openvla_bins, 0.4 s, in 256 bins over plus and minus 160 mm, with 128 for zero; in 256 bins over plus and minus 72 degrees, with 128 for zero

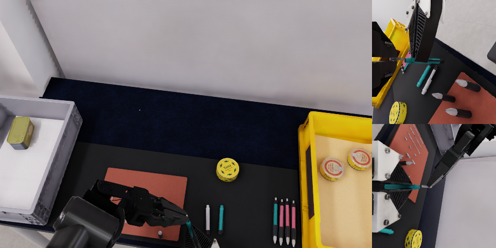R 13 291 902, -34 -62 70, 94 -29 20, 10. L -8 243 872, 81 32 49, -25 -56 79, 6. Camera 1001, 0 -55 -83

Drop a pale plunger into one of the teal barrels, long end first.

128 128 128 128 128 128 0 128 131 130 128 128 128 0
